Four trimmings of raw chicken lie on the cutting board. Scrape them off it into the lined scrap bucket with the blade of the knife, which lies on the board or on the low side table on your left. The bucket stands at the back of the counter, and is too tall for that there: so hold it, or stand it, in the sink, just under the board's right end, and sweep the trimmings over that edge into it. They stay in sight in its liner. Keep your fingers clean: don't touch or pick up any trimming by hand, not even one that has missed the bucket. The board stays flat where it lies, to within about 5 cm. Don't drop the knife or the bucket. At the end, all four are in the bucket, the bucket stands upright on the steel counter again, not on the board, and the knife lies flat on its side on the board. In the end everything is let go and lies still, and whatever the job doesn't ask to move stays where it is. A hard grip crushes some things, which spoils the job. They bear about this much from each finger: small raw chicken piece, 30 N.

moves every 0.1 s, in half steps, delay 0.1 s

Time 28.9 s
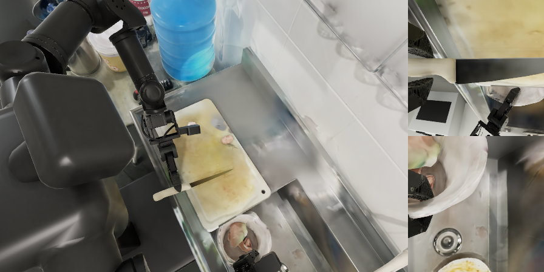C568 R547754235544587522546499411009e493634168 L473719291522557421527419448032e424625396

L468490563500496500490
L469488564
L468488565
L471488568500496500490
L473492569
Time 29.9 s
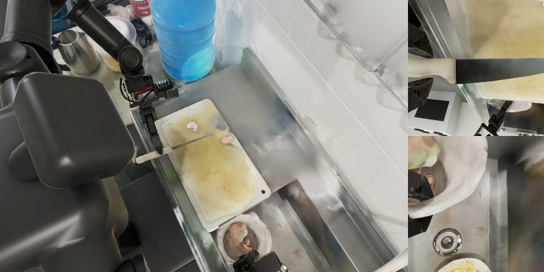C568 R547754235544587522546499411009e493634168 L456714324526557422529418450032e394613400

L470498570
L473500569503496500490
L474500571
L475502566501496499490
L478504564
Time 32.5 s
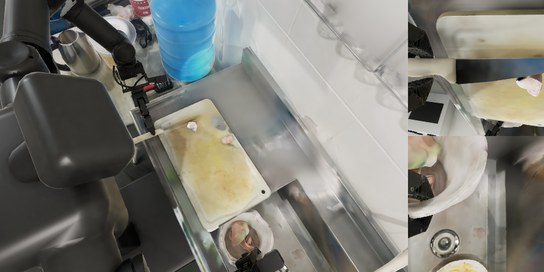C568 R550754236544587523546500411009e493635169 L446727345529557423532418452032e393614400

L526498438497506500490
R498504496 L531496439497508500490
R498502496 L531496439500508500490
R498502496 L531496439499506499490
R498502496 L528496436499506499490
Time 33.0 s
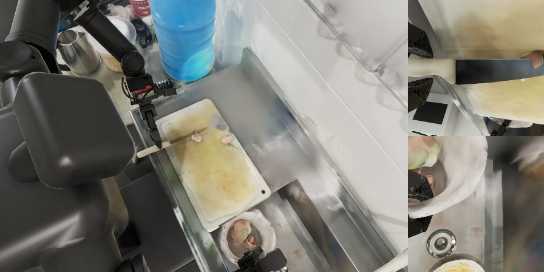C568 R551754237544587523546500411009e494636169 L454727331525557422531419451032e401617400

L526498438500506500490
L529494435
L529496435497504500490
L528496433
L529498432
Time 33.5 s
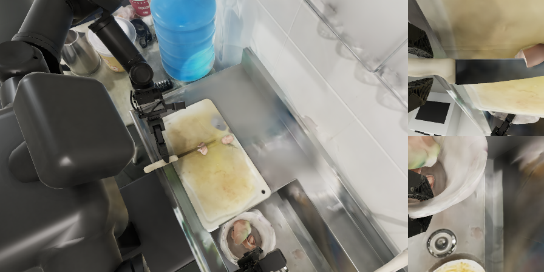C568 R551754237544587523546500411009e494636169 L461727316523557421529418450032e410621400

L527496431
L526496429
L526496429
L526496429
L526496429
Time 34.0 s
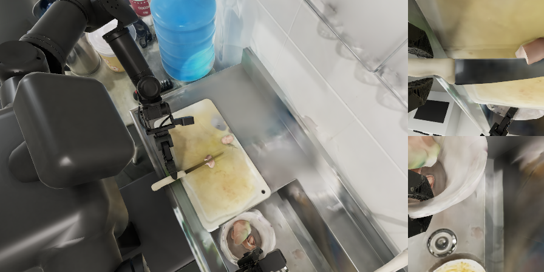C568 R551754237544587522546500411009e494636169 L469727300523557421529418450032e420626397

L526496429
L526496429
L527496431
L527496431
L529496432
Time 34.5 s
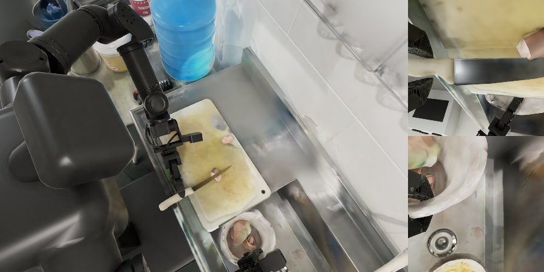C568 R551754237544587522546499411009e494636169 L477727284523556421529418450032e431633391

L530498433
L530498433
L532498435
L532498435
L532498435
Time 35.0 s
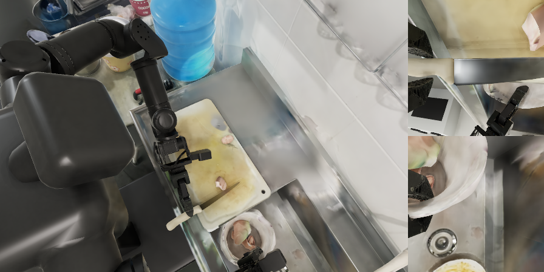C568 R551754237544587522546499411009e494636169 L484727268522556421529418450032e441639383

L530498433
L532496435
L532496435
L519484466
L504470498
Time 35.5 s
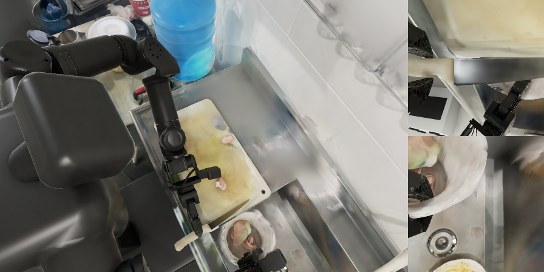C568 R551754237544587522546499411009e494636169 L491727253522556420529418450032e449644374

L496476537
L495482557500498497490
L491492570
L487492569500498500490
L488492570
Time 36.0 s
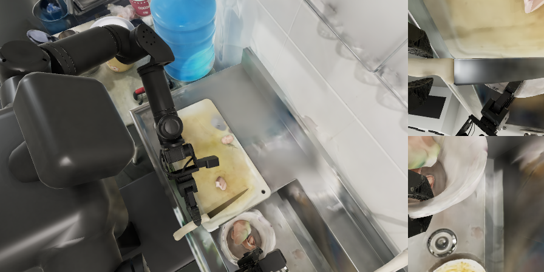C568 R551754237544587522546499411009e494636169 L490723263524556421529418451032e444639381

L490492571501498499490
L490492571501496499490
L488492570
L488492570
L490492571500498500490
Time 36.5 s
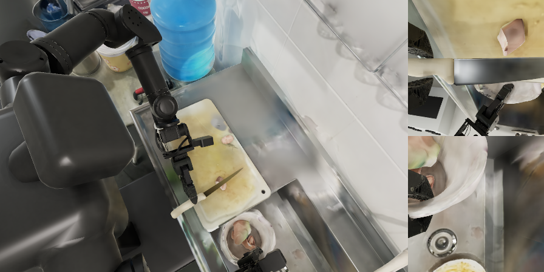C568 R551754237544587522546499411009e494636169 L487722281526556421531418451032e435632390

L491494573
L490496574501496499490
L493496574
L491496576
L493496574503496500490
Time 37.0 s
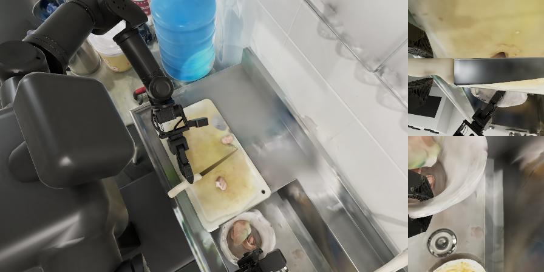C568 R551754237544587522546499411009e494636169 L483721298527556422531418452032e425625396

L494498575
L491498573
L493500577501496499490
L493500577
L490500571
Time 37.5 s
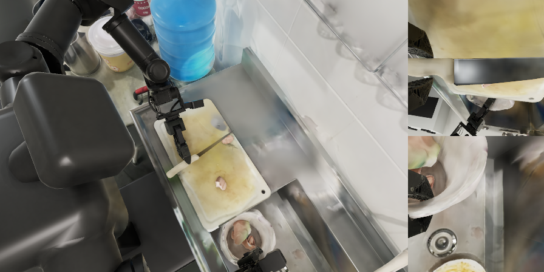C568 R551754237544587522546499411009e494636169 L481720316530556423532418453032e417620399

L498500547
L499502540501498499490
L495502536
L495506541
L497502527501498501490
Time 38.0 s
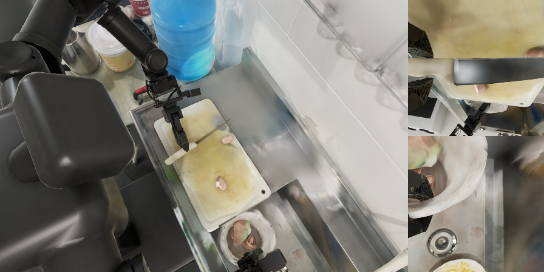C568 R551754237544587522546499411009e494636169 L479721327531556423532418453032e414618400

L499510516
L500514506
L500518503
L499514501
L497512503
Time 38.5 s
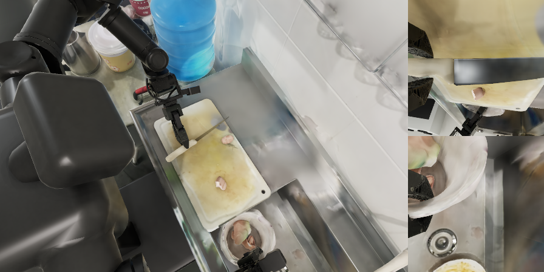C568 R551754237544587522546499411009e494636169 L479723330531556424533418453032e415619400

L499512501
L500512503
L499512501
L499508501
L500504500
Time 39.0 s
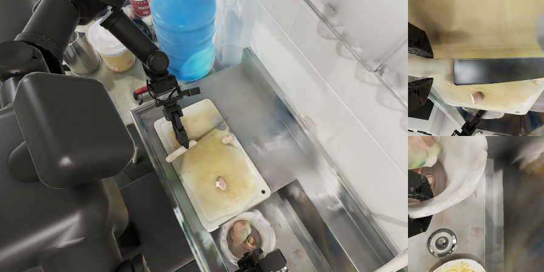C568 R551754237544587522546499411009e494636169 L479726331531557424533418453032e416620399

hold
hold
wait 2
L500474482499502501490
L500450465499506501490
L502456440496510502490
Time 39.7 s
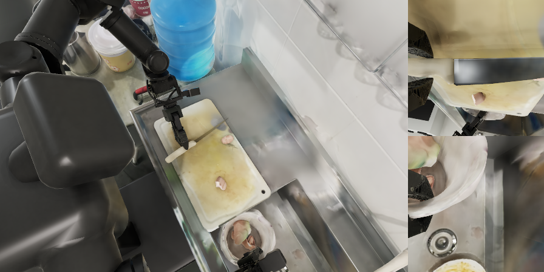C568 R551754237544587522546499411009e494636169 L478724329530557423534419452032e416620399

L506480430497512503490
L502494423497514506490
L500494422497512506490
L500496422497512506490
L499496421495512506490
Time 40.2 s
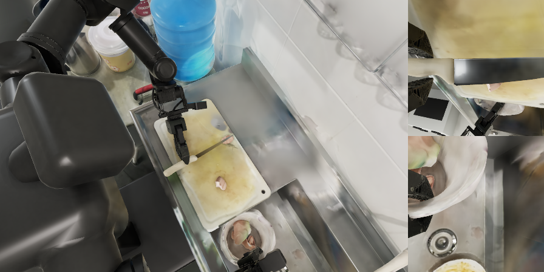C568 R551754237544587522546499411009e494636169 L479720312520557420533420451032e424620398

L500500425496512504490
L499504429497512506490
L500522452499508504490
L501538474
L507538477
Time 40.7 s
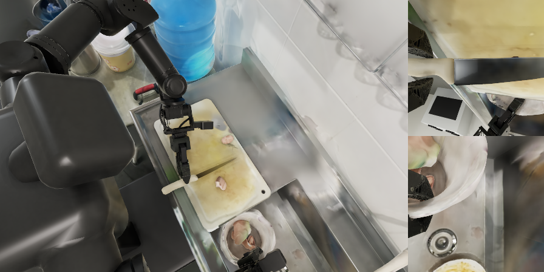C568 R551754237544587522546499411009e494636169 L479723297511555417532419450032e435625393

L512526463500502503490
L523512445
L534504439
L532498435
L532498435
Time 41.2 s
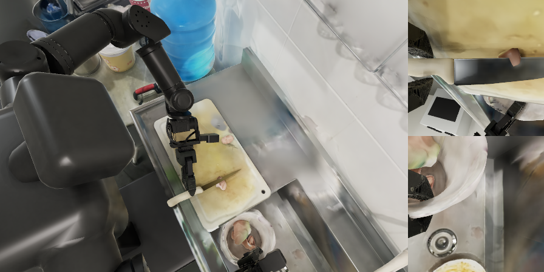C568 R551754237544587522546499411009e494636169 L485727285509556418532420449032e443631386

L532500435
L533500436
L533500436
L535500434
L535500434
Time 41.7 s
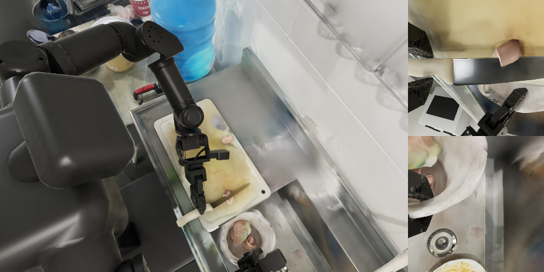C568 R551754237544587522546499411009e494636169 L493727270509556418532420450032e452636377

L535498434
L535500434
L535500434
L518488468
L501474501e488500516
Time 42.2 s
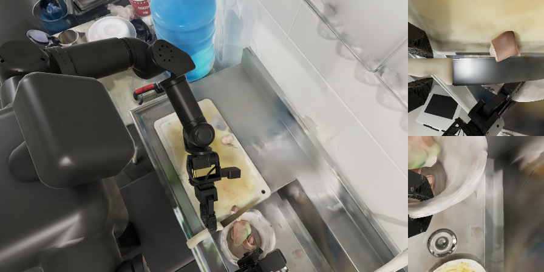C568 R551754237544587522546499411009e494636169 L501727254509556417532420450032e459639366

L489476539e471494541
L484480553
L479490565500498500490
L481492569
L477492568
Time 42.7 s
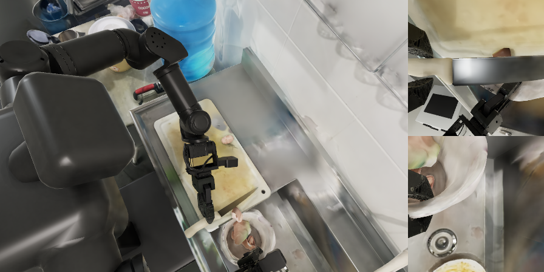C568 R551754237544587522546499411009e494636169 L499723265510556418533420450032e454637374

L477492568
L478492569499498499490
L480492570
L477494571
L478492569
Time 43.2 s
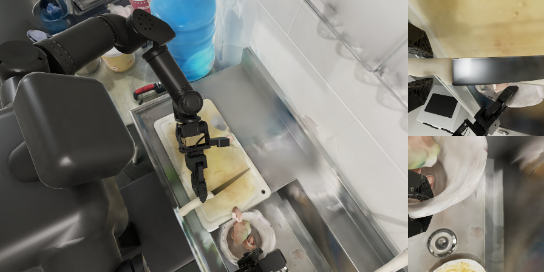C568 R551754237544587522546499411009e494636169 L493722282511555417533419451032e445632385

L478492569
L480492568500498500490
L481492569
L478494569
L481496572
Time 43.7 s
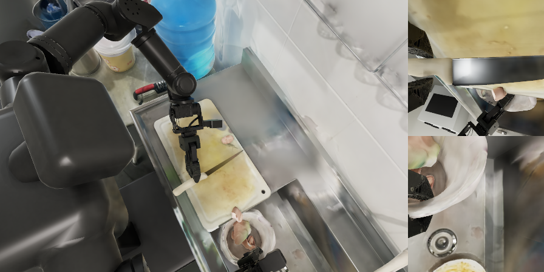C568 R551754237544587522546499411009e494636169 L487721299512555417533419451032e436627391

L483498573503498500490
L483498573
L481498572
L483500573501496499490
L484500569
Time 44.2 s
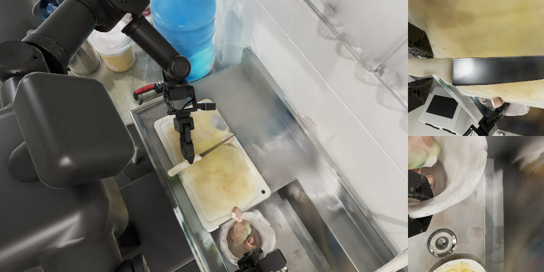C568 R551754237544587522546499411009e494636169 L482720316513555418533419451032e429622396

L488500546
L493502537
L491502537
L491504540
L494502527
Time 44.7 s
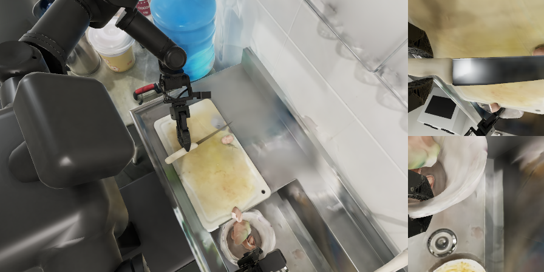C568 R551754237544587522546499411009e494636169 L479721328514555418534419451032e426621397

L498510514
L497516506
L497518503
L497516503
L497516503
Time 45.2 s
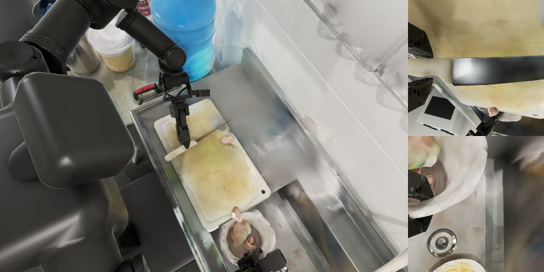C568 R551754237544587522546499411009e494636169 L479723330514555418534419451032e426622397

L497516503
L499516501
L499510501
hold
hold
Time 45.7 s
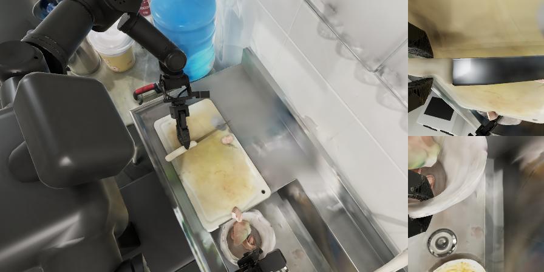C568 R551754237544587522546499411009e494636169 L478726331514555418534419451032e427623396

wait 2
L506472481
L511446461500502503490
L519452439
L522478434497506500490
L516494428497506503490
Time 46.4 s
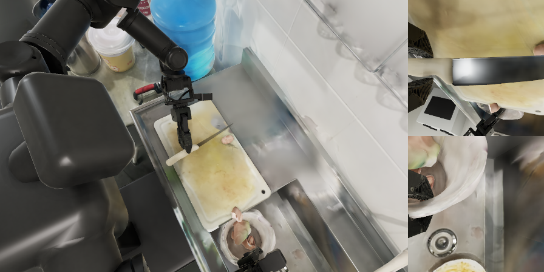C568 R551754237544587522546499411009e494636169 L481720323512556418535420451032e427621397

L517496427499506501490
L517496427499506501490
L516496426497506503490
L516496426499506501490
L516498426499506501490
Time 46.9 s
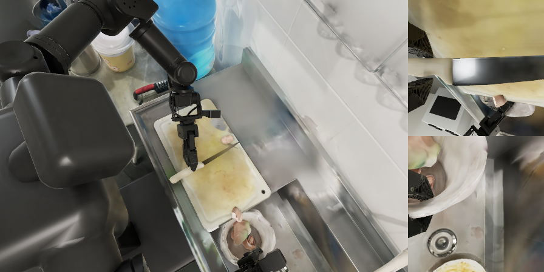C568 R551754237544587522546499411009e494636169 L485720306508556417535421450032e436624392

L516496426497504503490
L517496427497504503490
L517498430499506501490
L519498431
L519498431499504501490
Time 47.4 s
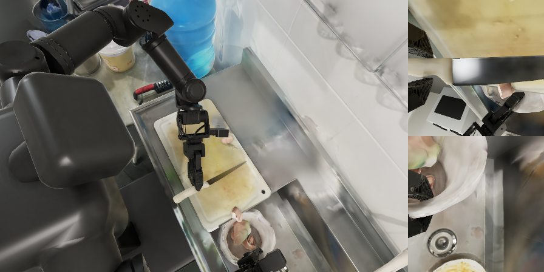C568 R551754237544587522546499411009e494636169 L490720288503555417534421449032e446628386

L517498430497504503490
L519500431499506501490
L518502435
L513520455499502501490
L506538473e522524463
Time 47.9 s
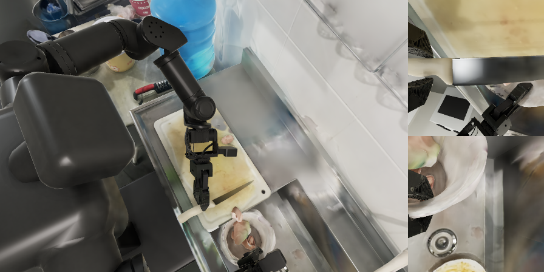C568 R551754237544587522546499411009e494636169 L494720272500554416534421449032e455632376

L510538477
L512526468
L524510452
L528504442
L532498435
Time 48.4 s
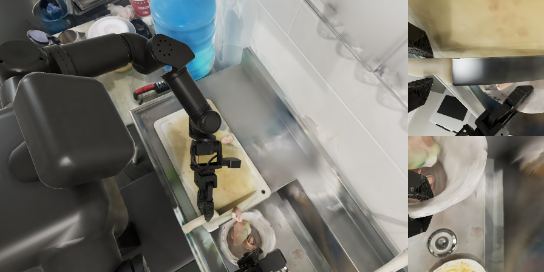C568 R551754237544587522546499411009e494636169 L498727264499554416534421449032e460637367

L533498436
L535498434e513530444
L535498434e510532441
L518482462
L501468496
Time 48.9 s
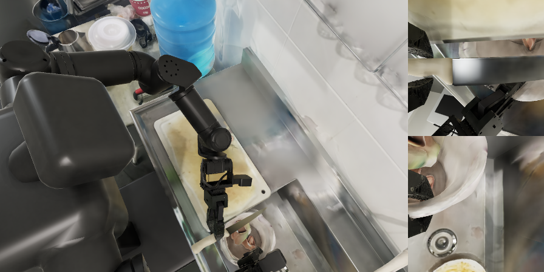C568 R551754236544587522546499411009e494636169 L506727249499554416534421449032e464642356

L489476536
L484482553e470498554
L479490565e465500557
L478488564
L475490564
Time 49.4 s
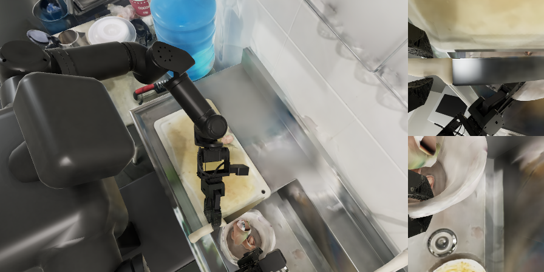C568 R551754236544587522546499411009e494636169 L502723260500554416534421449032e459641365

L478490566
L477492565
L475492566501500499490
L475492566
L475492566
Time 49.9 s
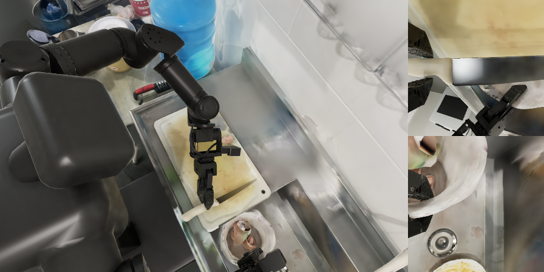C568 R551754236544587522546499411009e494636169 L497722277500555416534421449032e451637376

L477492565
L477492568500498500490
L478492566
L475492566
L477492565
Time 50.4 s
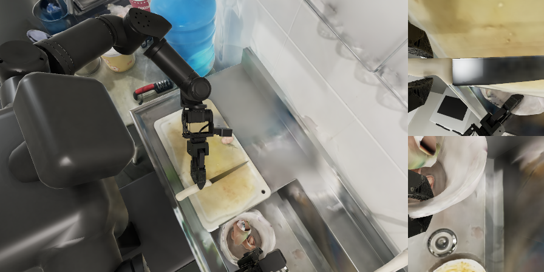C568 R551754236544587522546499411009e494636169 L491721293501555416535421449032e443633385

L477494568
L480496568
L480498570
L481498569
L480498570500498500490
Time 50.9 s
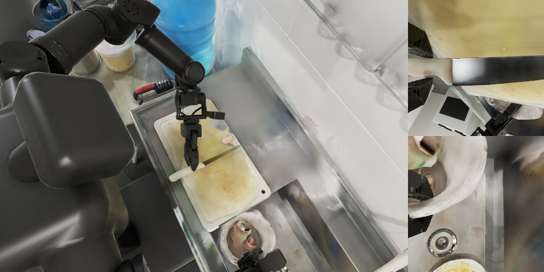C568 R551754236544587522546499411009e494636169 L484720310501554416534421449032e437629390

L480498570
L481500566
L489500542
L492500536
L489500536500498500490
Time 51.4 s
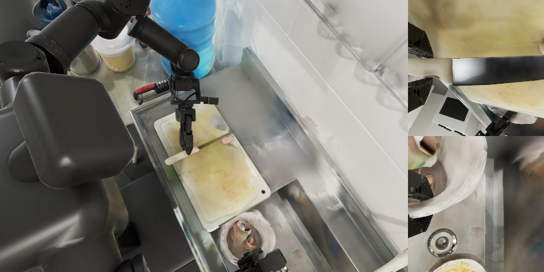C568 R551754236544587522546499411009e494636169 L480720324501554416534421450032e432627393

L491504537
L493502523
L498508511
L499514507
L497516503
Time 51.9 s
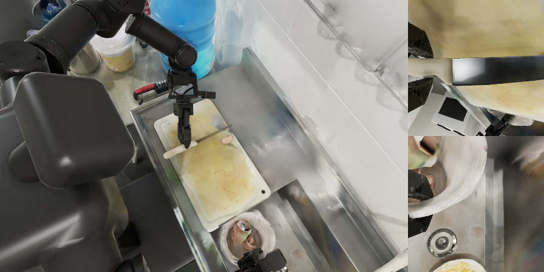C568 R551754236544587522546499411009e494636169 L478722330502554416535421450032e431626394

L499516501
L499516501
L499516501
L499514501
L500508500
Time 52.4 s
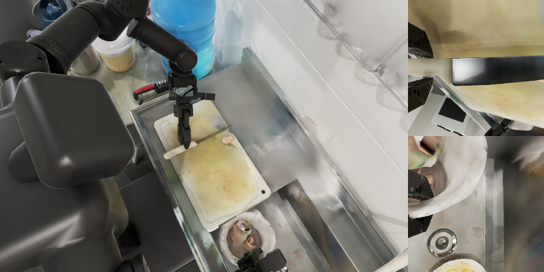C568 R551754236544587522546499411009e494636169 L478726331502554416535421450032e432628393

hold
hold
hold
R513500506 L510504480500500503490
R525500514 L519508461497502506490
R535498521 L525506445499504504490
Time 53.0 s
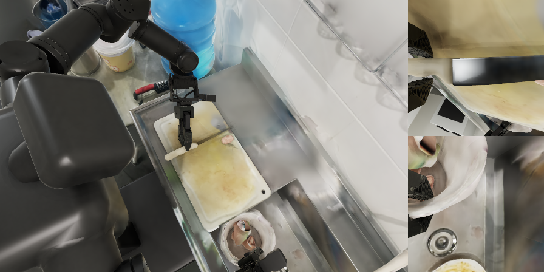C568 R552755237544587522546499411009e494636170 L479727329502554416536421450032e434629391

R538496523 L525504445500504503490
R537496522 L524500443499506501490
R537498522 L527498443500506500490
R537498522 L527498443500506500490
R537496522 L527498443499506499490
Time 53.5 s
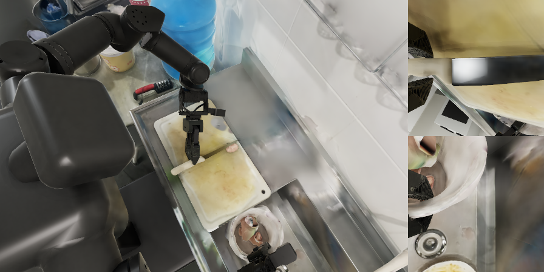C568 R560755241544587522546499411009e496640174 L486728315497554416536422448032e443633385

R537496522 L528498442499506499490
R537496522 L527500443500506500490
R537498522 L528498439
R537498522 L526498438
R522498517 L526498435
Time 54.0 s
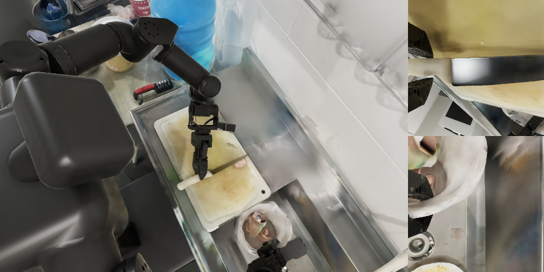C568 R568755245544587522546499411009e499643178 L492728300494554416533422447032e451635378

R510498509 L526498435
L528498433
L528498433
L526498432
L526498432
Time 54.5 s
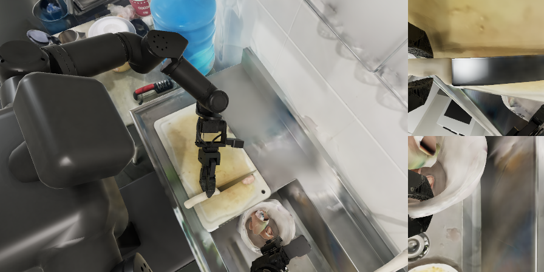C568 R570754246544587522546499411009e500644180 L499728284494554416533422447032e457638369

L526498435499502501490
L526498435
L526500435
L526500432
L526498435
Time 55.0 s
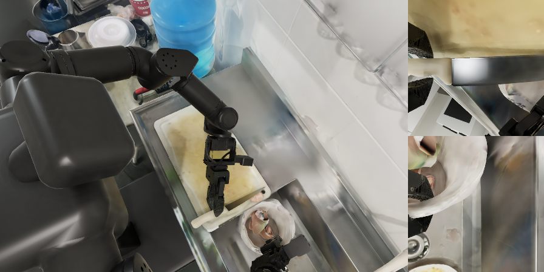C568 R570754246544587522546499411009e500644180 L506728268493554416533422447032e464641357

L522498442
L518500459
L506486484e494510497
L500470497
L500466503
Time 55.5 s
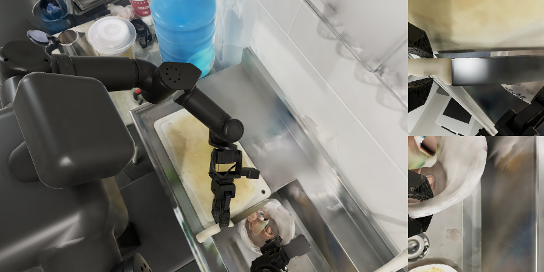C568 R570755246544587522546499411009e500644180 L509727258492554416533422446032e466643349

L500472503
L500478503
L501480501
L500482500
L501482501e489506512
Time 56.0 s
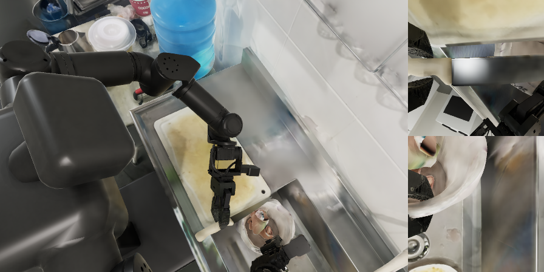C568 R570755246544587522546499411009e500644180 L509722259492554416534422447032e465642354

L500484503e489508512
L500482497
L497488497
L499492499
L500494500
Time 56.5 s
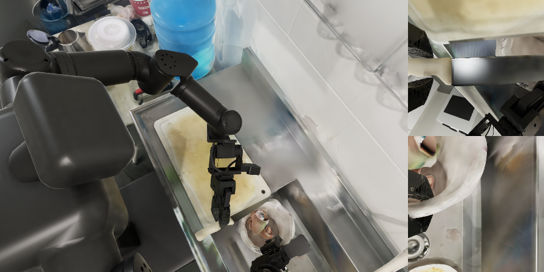C568 R570755246544587522546499411009e500644180 L509719260492554416533422447032e463642356

L501494499
L501494499
L501496499
hold
hold
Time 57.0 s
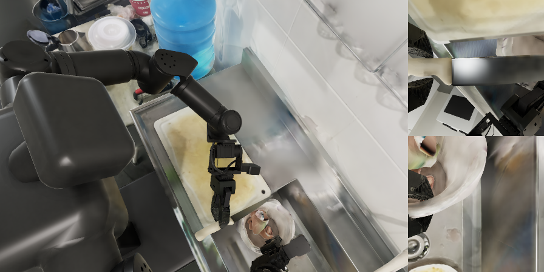C568 R570755246544587522546499411009e500644180 L509719260493554416533422447032e463642357

hold
R515490481 L491500522508506500490
R532478461 L483500546517510502490
R539454462 L482500553518512500490
R536434481 L481500548517512499490
R524436500 L484500536513510501490
R524436503 L485500535513508501490
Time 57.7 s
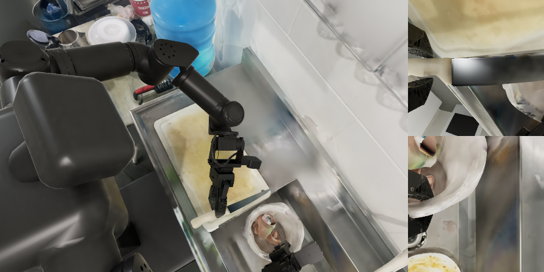C568 R576746242544587523546500411009e502638177 L505719269486564424529430435032e464637361

R520432502 L484502539514508502490
R524428506 L485502538514508502490
R526426507 L485502538514510502490
R523426507e507480493 L482502541516510501490e496494510
R522428509e505484494 L485502540514510499490e494496513
